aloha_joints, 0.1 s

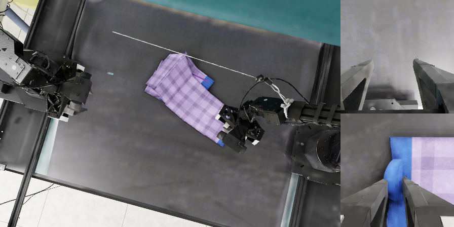R joints -10 8 45 35 37 -109, -16 -168 17, -32 14 -94, 34 94 3, 11. L joints -24 -47 52 11 63 -26, -50 276 183, 0 -42 -91, -100 2 -1, 43. Camera -161 1 1061, 15 4 -99, 25 -97 0
[-0.424, -0.826, 0.909, 0.191, 1.094, -0.460, 0.70, -0.181, 0.138, 0.785, 0.605, 0.653, -1.894, 0.19]

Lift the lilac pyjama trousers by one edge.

[-0.424, -0.826, 0.909, 0.190, 1.094, -0.460, 0.70, -0.183, 0.137, 0.794, 0.617, 0.644, -1.908, 0.00]
